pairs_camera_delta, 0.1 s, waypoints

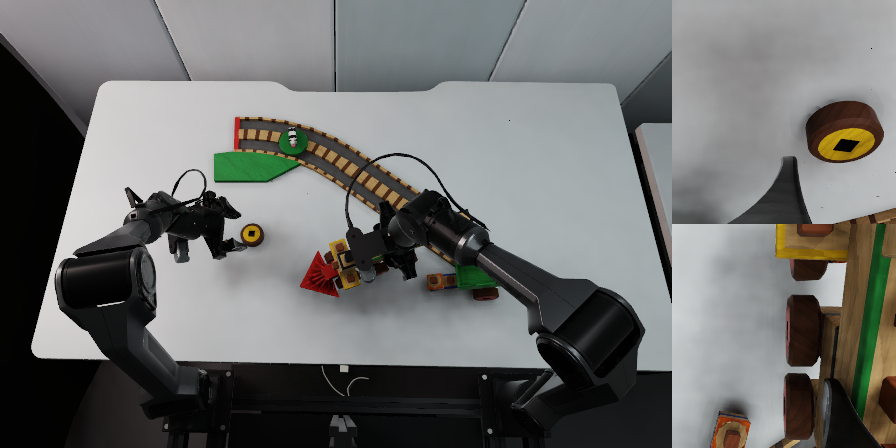R 95 48 861, -15 26 95, -33 -92 20, 31. L -212 16 960, 49 21 85, -25 -90 36, 68. Camera 954, 0 -37 -93

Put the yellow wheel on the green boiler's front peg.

R: position x=-7 y=-8 z=+0 rotation rx=+1.2 ry=-1.6 rz=-0.6 grip=-16 | L: position x=+3 y=+0 z=+3 rotation rx=+0.0 ry=+0.3 rz=-0.5 grip=-1
